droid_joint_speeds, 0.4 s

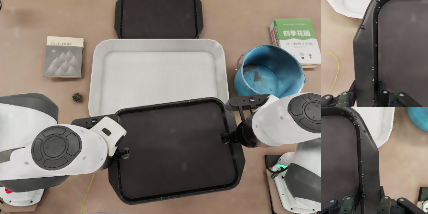R joints 61 -40 13 -169 11 131 57, 94 -234 193, 2 2 -100, 15 -99 -1, 37. L joints -71 -24 -16 -159 -10 137 -88, 28 155 194, 0 -4 -100, 18 -98 4, 38. Camera 1 3 860, 28 1 -96, 2 -100 0

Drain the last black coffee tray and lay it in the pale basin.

[-0.19, 0.15, -0.20, 0.08, -0.18, 0.06, -0.38, 1.00, 0.11, 0.14, 0.04, 0.12, 0.05, 0.02, -0.06, 1.00]
